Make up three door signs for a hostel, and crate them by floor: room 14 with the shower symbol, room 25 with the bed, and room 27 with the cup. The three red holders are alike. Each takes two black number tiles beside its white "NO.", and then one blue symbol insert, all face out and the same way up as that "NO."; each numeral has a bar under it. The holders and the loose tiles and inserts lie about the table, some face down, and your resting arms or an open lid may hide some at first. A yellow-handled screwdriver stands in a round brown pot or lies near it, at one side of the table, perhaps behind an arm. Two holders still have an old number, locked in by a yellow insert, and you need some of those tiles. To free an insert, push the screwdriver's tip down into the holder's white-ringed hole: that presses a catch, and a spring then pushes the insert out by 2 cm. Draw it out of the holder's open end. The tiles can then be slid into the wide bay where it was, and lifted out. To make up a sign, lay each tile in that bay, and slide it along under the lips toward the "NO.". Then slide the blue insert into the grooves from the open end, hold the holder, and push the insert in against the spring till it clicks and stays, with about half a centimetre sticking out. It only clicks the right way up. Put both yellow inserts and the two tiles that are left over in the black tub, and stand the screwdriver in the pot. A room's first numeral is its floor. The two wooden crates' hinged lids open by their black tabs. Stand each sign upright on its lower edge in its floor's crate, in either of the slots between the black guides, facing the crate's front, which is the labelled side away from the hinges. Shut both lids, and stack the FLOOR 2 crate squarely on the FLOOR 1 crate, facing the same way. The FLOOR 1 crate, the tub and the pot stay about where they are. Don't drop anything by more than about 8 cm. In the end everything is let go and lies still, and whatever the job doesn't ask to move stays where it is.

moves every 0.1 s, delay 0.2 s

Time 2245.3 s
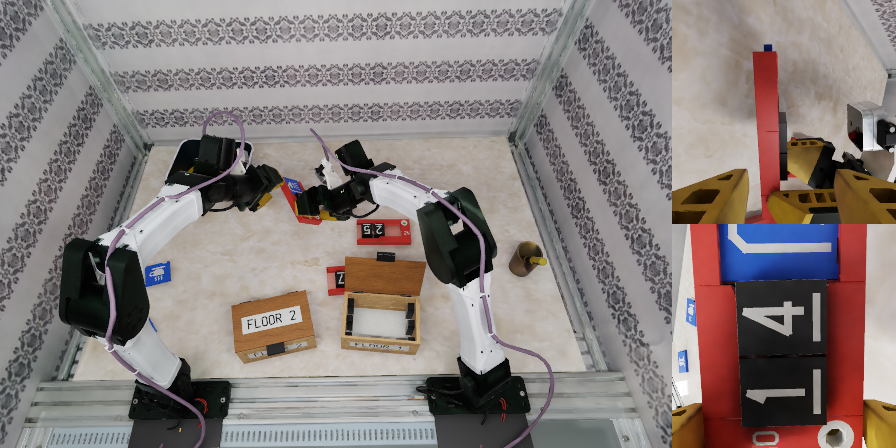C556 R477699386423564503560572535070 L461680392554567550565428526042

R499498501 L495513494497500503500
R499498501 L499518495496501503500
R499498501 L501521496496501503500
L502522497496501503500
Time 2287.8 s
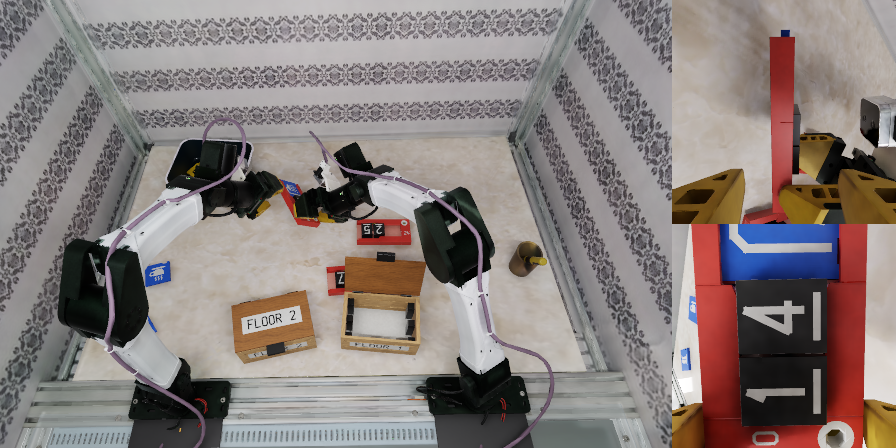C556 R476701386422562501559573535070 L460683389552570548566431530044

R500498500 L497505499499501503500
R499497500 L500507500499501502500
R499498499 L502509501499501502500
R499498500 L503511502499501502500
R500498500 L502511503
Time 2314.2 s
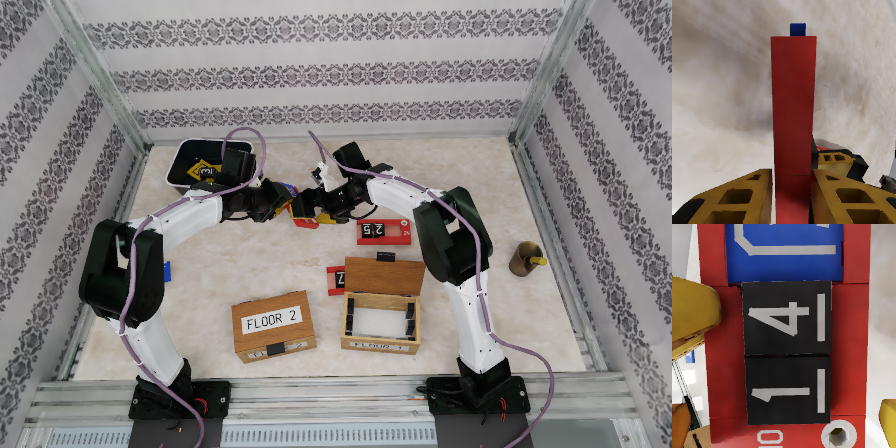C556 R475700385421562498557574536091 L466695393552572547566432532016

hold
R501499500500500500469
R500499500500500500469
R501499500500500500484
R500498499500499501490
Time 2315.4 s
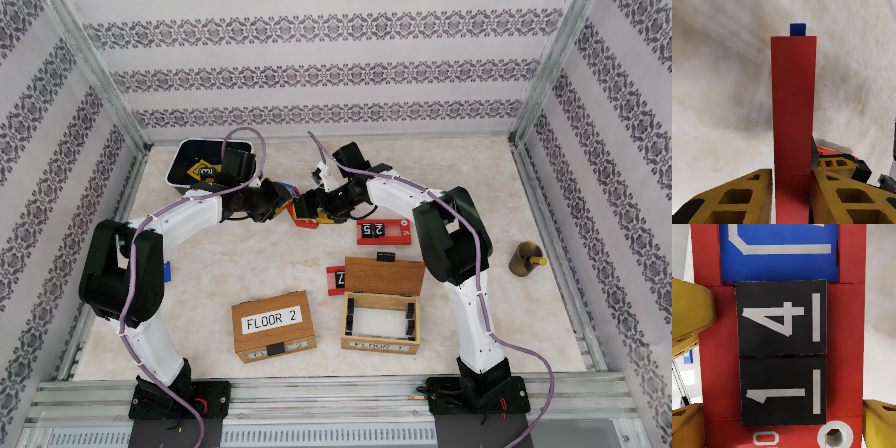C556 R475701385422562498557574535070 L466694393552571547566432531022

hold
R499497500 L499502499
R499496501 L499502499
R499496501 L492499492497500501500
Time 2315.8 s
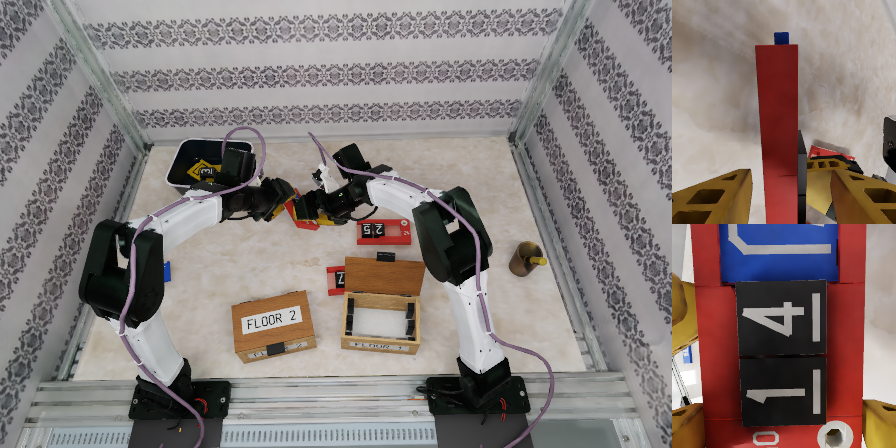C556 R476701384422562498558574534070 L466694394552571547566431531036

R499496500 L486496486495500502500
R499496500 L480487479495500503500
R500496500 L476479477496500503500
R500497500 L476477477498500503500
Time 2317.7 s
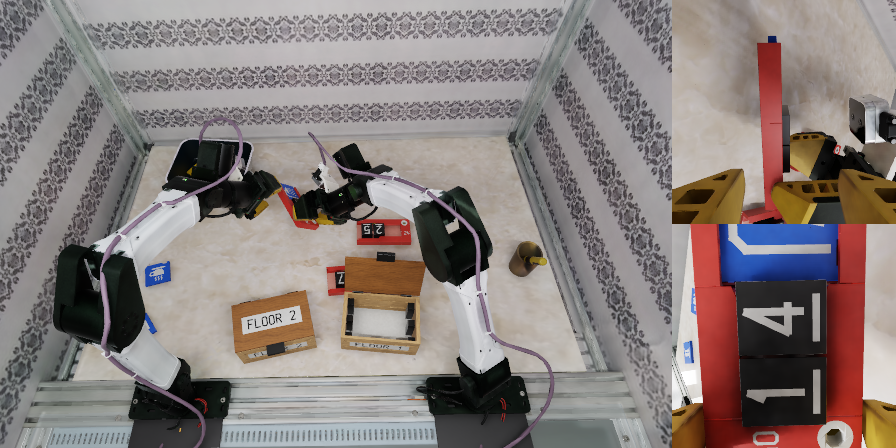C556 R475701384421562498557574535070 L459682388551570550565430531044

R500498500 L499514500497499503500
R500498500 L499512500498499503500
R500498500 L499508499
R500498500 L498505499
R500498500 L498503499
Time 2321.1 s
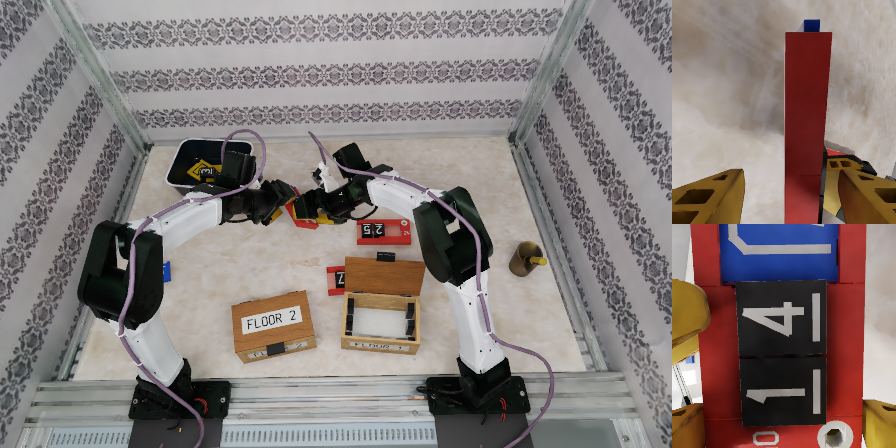C556 R475701384421561498557574536070 L466695393551572547566432533027

L498501500499500501493
L498500500499500501493
L498500500499500501493
hold
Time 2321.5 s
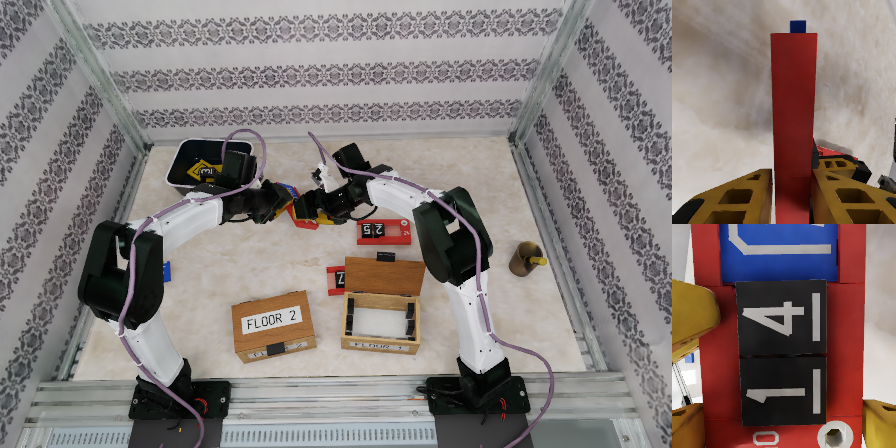C556 R475701384421562498557574535070 L466695393551571548566432532016

hold
R500500501500499500522
R500500501500499500522
R500500501500500500515
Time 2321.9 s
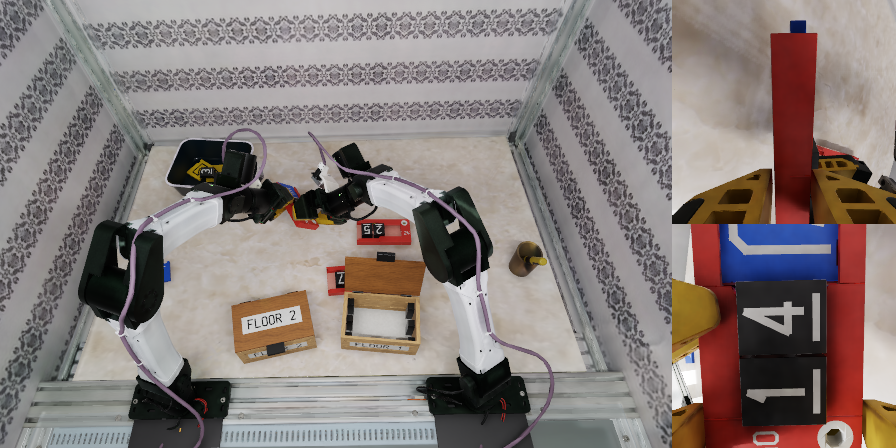C556 R475701384421561498557574535075 L466695393551572547566432533016

L502492503503501499490
R501502501 L503489505504501498490
R501502501 L503489505504501498490
R509499499498500498500 L503489505504501498490
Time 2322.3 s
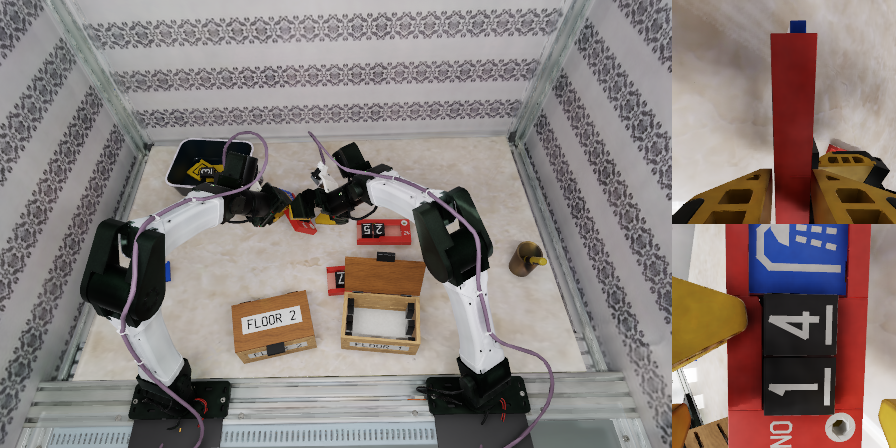C556 R475700384421561497556575536090 L465698391549575544567435536016

R518496497497499498500 L503490504504501498490
R526489496497499498500 L503491504504501498490
R531485496497500498500 L503492503504501498490
R528484496497500498500 L503492502503501498490
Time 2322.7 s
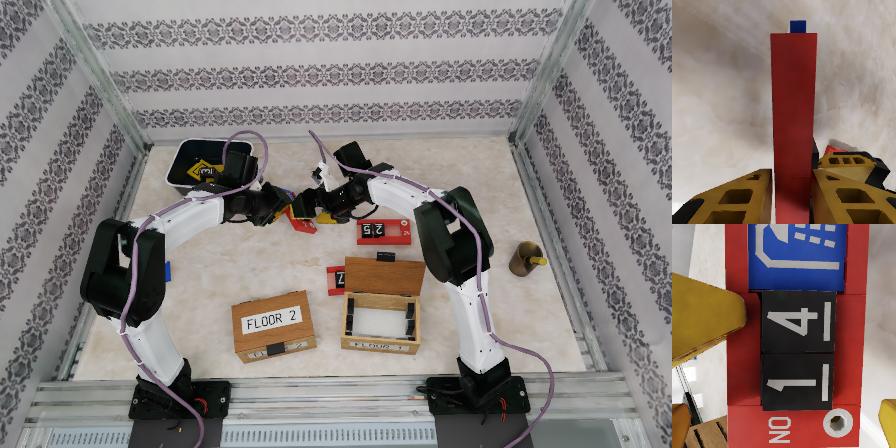C556 R478699384421561497556574537090 L465697392549575545567435535016

R521489493497500498500 L502494501
R517495493496501498500 L501495500
R515500493496502498500 L501496499
R513504494496502498500 L502496498
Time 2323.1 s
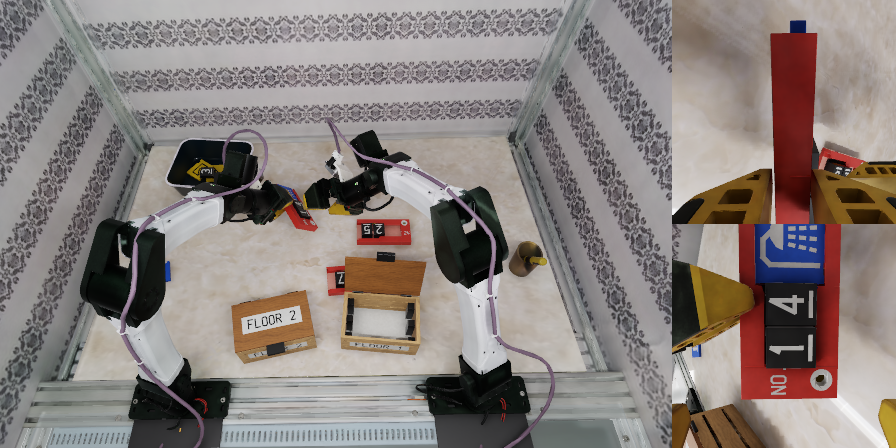C556 R484692386421561500556574538090 L466697393550573546567434533016

R508510492495501498500 L501496498
R502516489494500497500 L501497498
R499521488493500497500 L500498499
R498522488493500497500
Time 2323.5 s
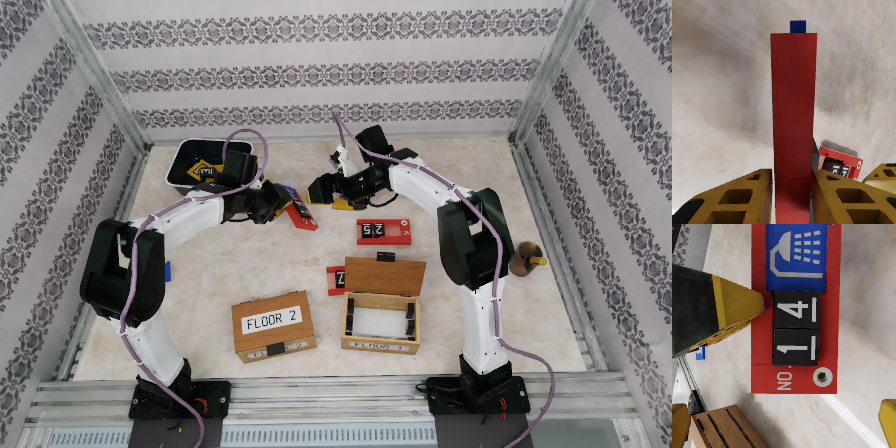C556 R486689387420560502556573539090 L466696393550573547567433533016

R496523489493500497500 L500502499
R495522489494500497500 L499502499
R495521490494500497500 L499502499
R498521492494500497500 L499502499
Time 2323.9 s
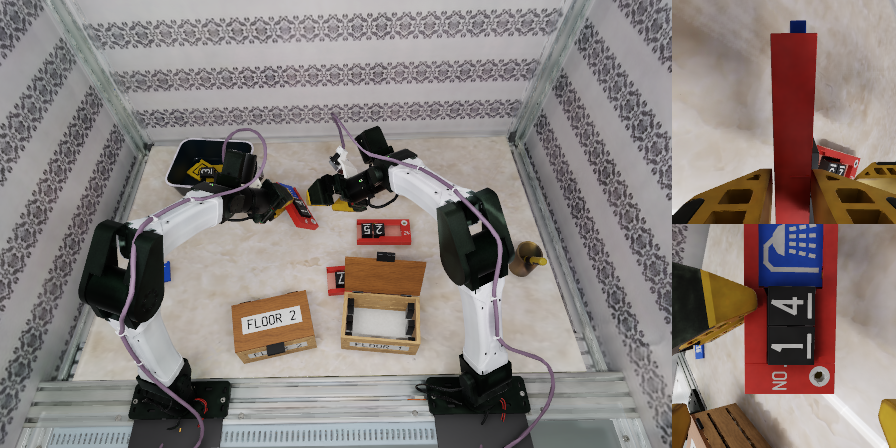C556 R486689386420560502556573538090 L466695393551572547566432532016

R500521493494501497500 L500502499
R500521493494501497500 L500502499
R500521493494501497500 L499502499
R500519494495500497500 L499502499
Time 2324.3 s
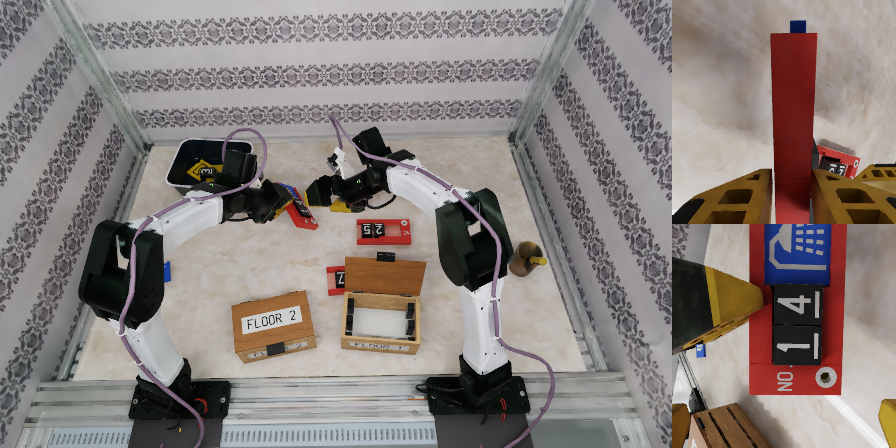C556 R485690386420560501556574538090 L466695393551572547566432532016

R500515496496500498500 L500502499
R500513499497500498500 L500502499
R501513499497501498500
R501511500 L499502499
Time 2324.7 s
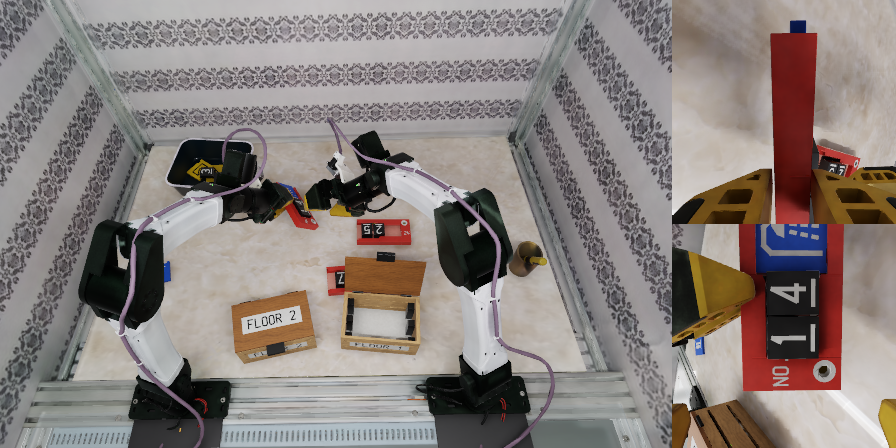C556 R485692384421561499557574536090 L466695393551572547566432532016

R501509500
R500505501
R500502501
hold
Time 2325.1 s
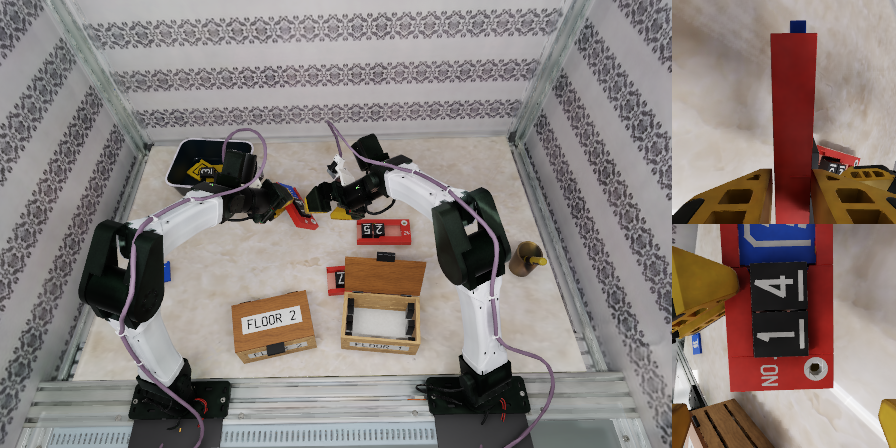C556 R485694384421562498557574534090 L466695393551572547566432532016

hold
hold
R493502503501500501500
R486504504501500502500
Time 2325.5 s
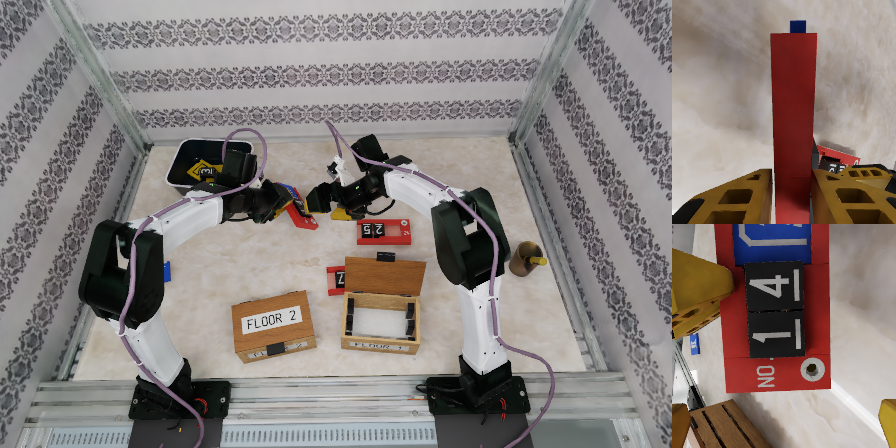C556 R485695384422562498558574534090 L466695393551572547566432532016

R482507503
R481507503
R484504504501500502500
R488501505
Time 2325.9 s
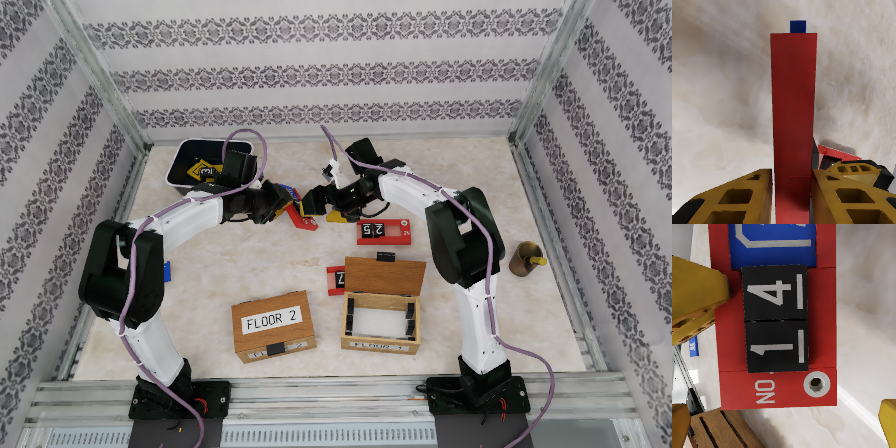C556 R480698383421562497557575534090 L466695393551573547566433532016

R492498506
R493497505
R492497504502499502500
R491499503
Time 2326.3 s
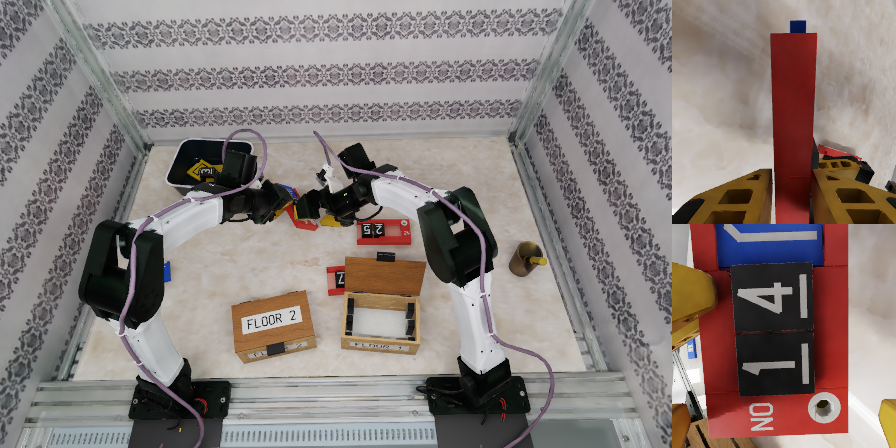C556 R478700383421562497557575533090 L466695393551573547566433532016

R491501503
R492498504
R494494505
R496492505
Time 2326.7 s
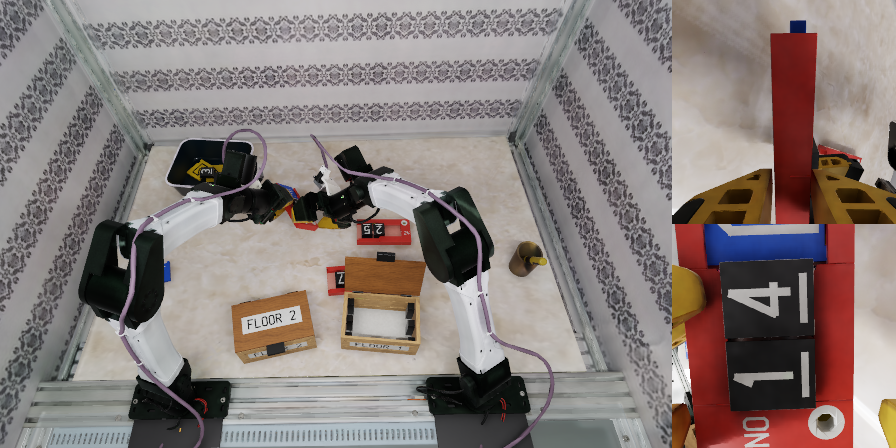C556 R476703382421562495557575533090 L466695393551573547566433532016

R497492505
R497492505
R498493505
R498493504
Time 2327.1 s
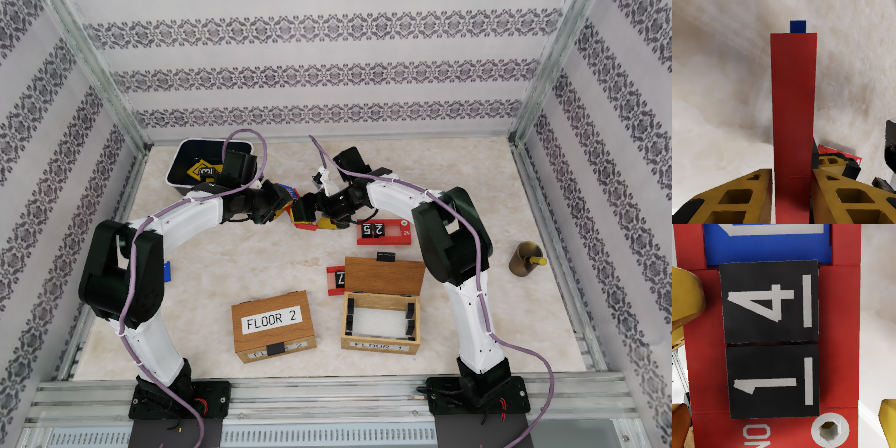C556 R476702383421561496557575533090 L466695393551573547566433532016

R498494503
R499497502
hold
hold
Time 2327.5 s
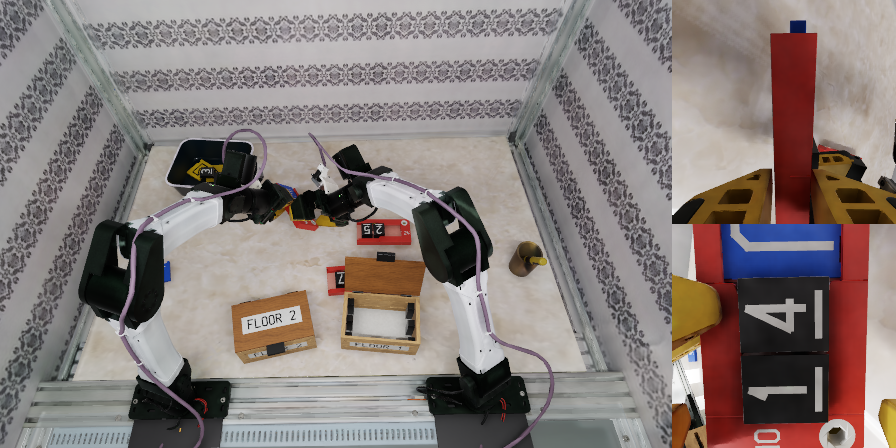C556 R475701384420560497556575535090 L466695393551573547566433532016

hold
R500500500500500499469
R500500500500500499469
R501500500500500499484
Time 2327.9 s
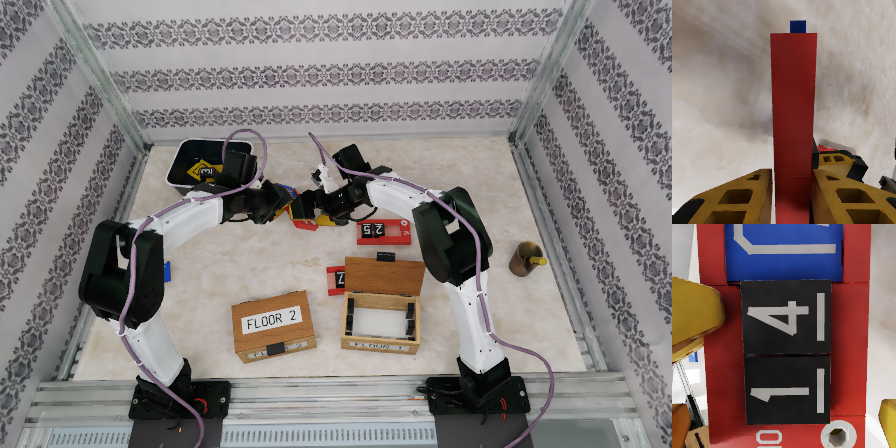C556 R475701384420560497556575535076 L466695393551573547566433532016

R500499498499499500491
R500499499499499500490
R500499499499499500490
hold
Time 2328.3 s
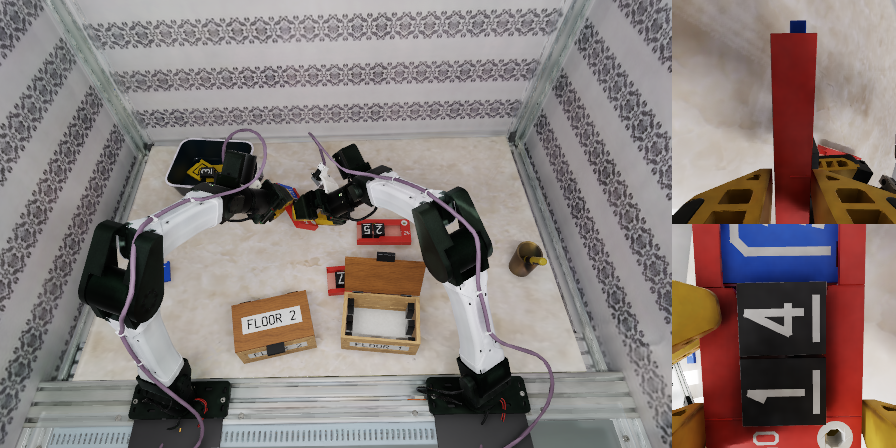C556 R475701384421561498556575535070 L466695393551572547566433532016

R500500498
R500500498 L500501500500500501522
R501500498 L500501500500500501522
R500500498 L500501500500500501517
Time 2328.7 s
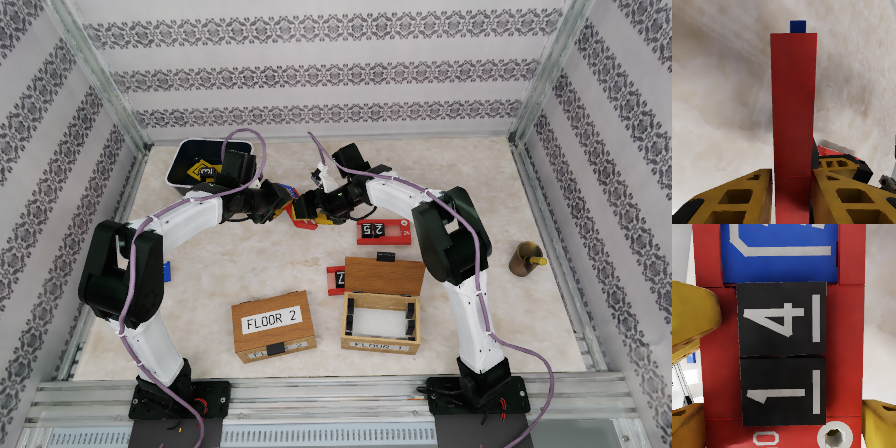C556 R475701384421561497557575535070 L466695393551572547566432532018

R499497499 L499502500
R499496501 L499502500
R499496501 L499502500
R499496501 L492499493497500502500
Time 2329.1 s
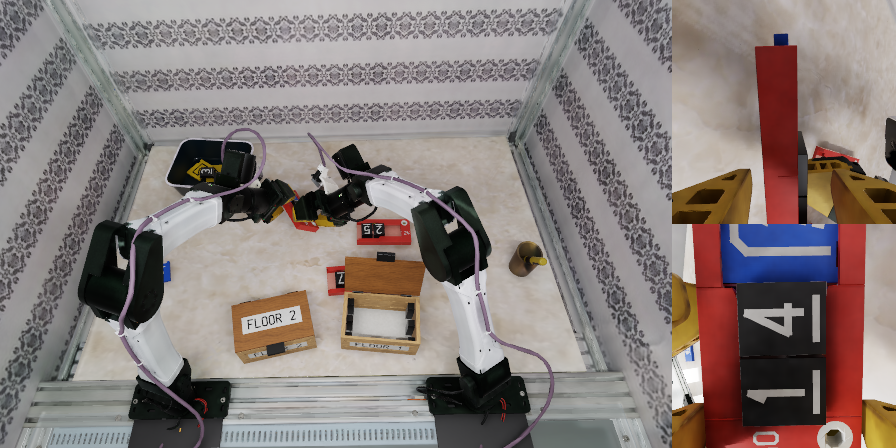C556 R475702384422562496557575534070 L466695393551572547566432532037

R499496501 L486496486495500502500
R499496501 L479487480495500502500
R499496501 L477482478495500502500
R499496501 L477484477495500502500
R499496501 L484494479493501502500
R499496501 L489498484494500501507
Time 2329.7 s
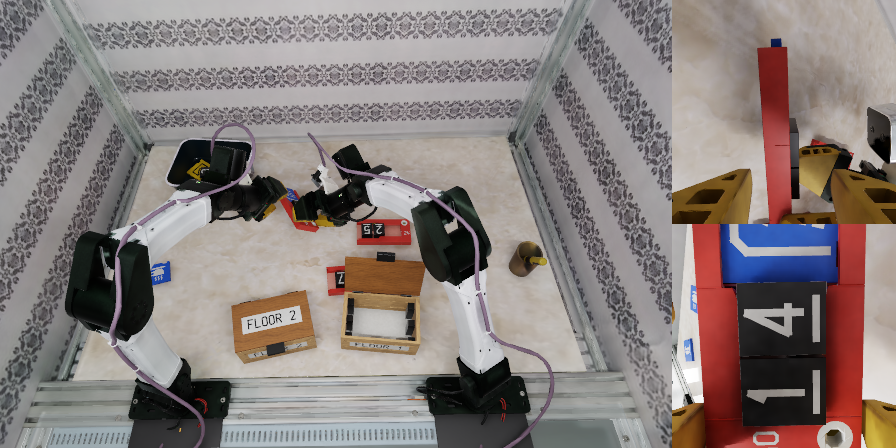C556 R475702384422562496557575534070 L460686390550572549567432532037

R499497501 L491499489495499501507
R499497501 L491496493497499500500
R499497501 L492496495
R500497501 L496501497
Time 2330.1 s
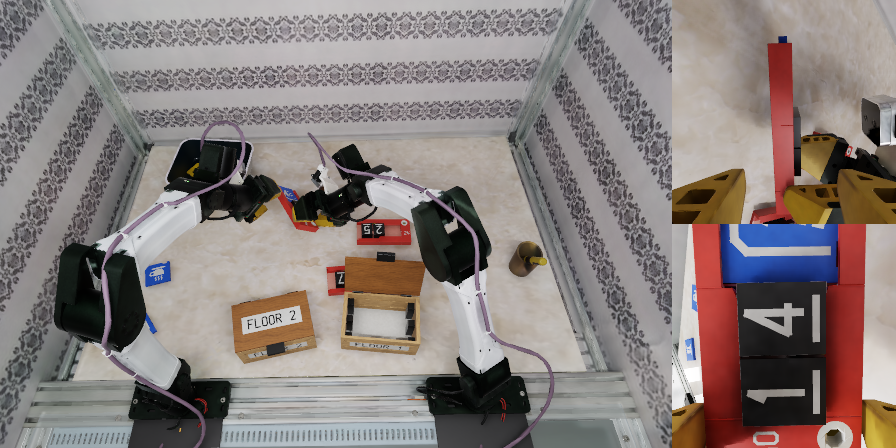C556 R475702383421562496557575534070 L458684387549573548567433533043

R500497501 L501506498497500500500
R500498501 L504508499497501500500
R500498501 L506510500497501500500
R500498500 L506512502497500500500
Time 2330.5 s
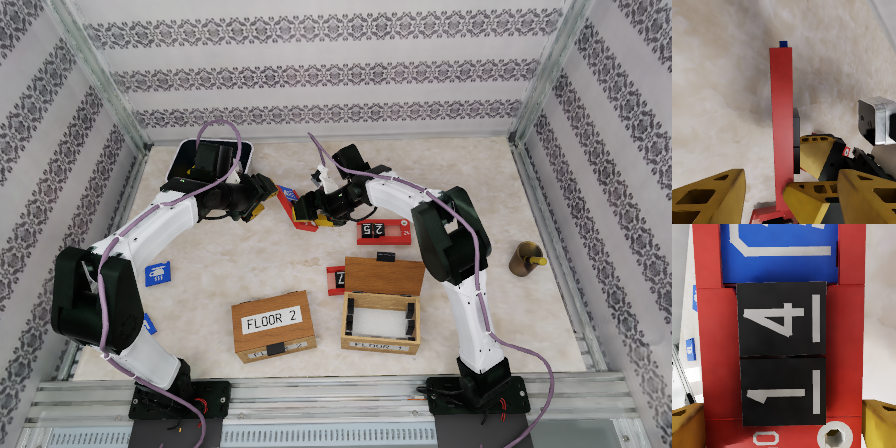C556 R475701384421561496557575534070 L457683387548572549567433533043

L506512503497500500500
L506512503497500500500
L505512502497500500500
L504513502496500500500
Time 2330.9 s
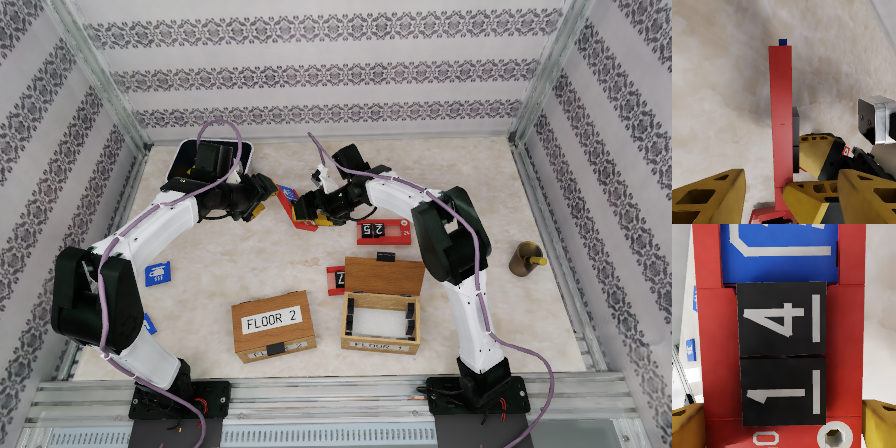C556 R475701384421561496556575534070 L457683387549572549567433532043

L504513502496500500500
L503511502497500500500
L502505501
L502499501
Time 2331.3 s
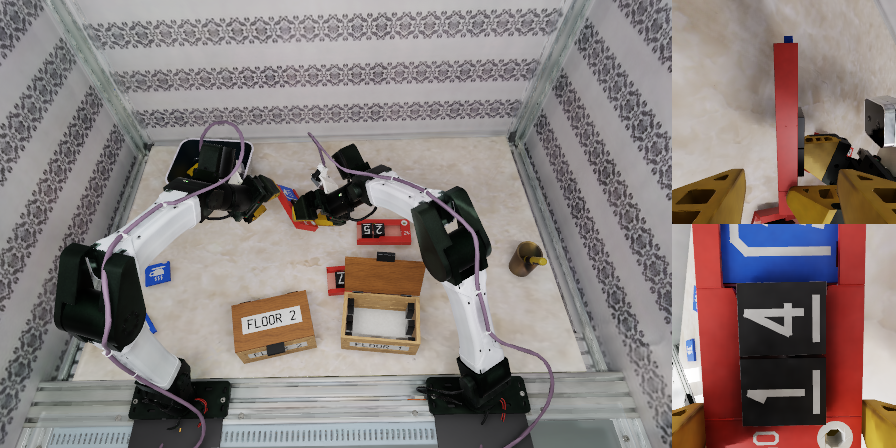C556 R475701384421561496556575534070 L458686387548573548567434534043

L501498501
hold
hold
hold
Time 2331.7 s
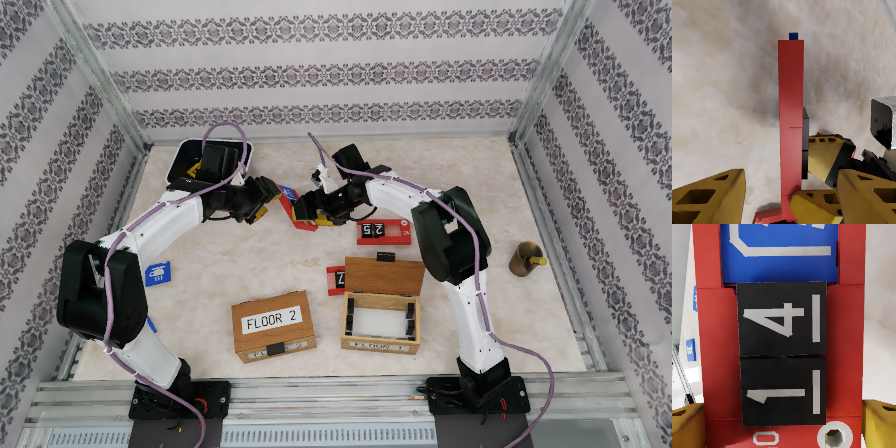C556 R475701384421561496556575534070 L458686387549574547567434534043

L505502505501500498500
L511506510502500497500
L514512511501500497500
L513516509
L510514506499501498500
